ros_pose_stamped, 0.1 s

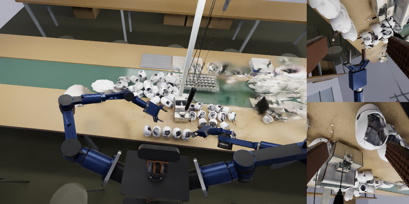R 340 -277 153, 37 32 -87, -64 76 0, 73. L 392 -42 234, -1 -75 -67, 90 -30 32, 73. Camera -183 19 1285, 55 3 -83, 9 -100 3
right_pose: {position: {x: 0.3398, y: -0.2769, z: 0.1526}, orientation: {x: -0.332, y: 0.909, z: 0.089, w: 0.238}}
right_gripper: {position: 0.0734}
left_pose: {position: {x: 0.3916, y: -0.0422, z: 0.2342}, orientation: {x: 0.775, y: 0.482, z: -0.221, w: 0.344}}
left_gripper: {position: 0.0734}

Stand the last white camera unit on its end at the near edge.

finished: true
